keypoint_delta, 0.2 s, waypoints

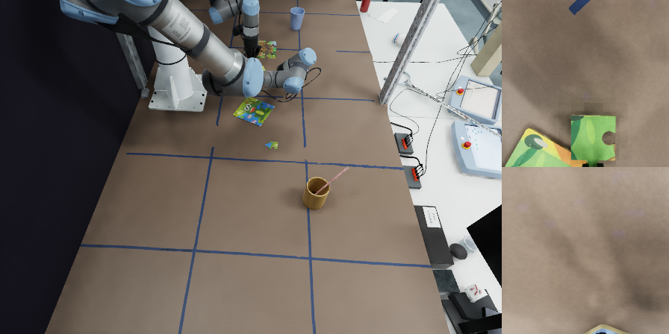R 91 985 1224, -50 75 43, -65 0 -76, 0. L -3 973 1348, 0 100 0, 74 0 68, 10. Camera 1004, 0 82 57, 100 0 0

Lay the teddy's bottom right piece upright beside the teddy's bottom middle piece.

R500504497502500502497500495 L518508563486500498514500502
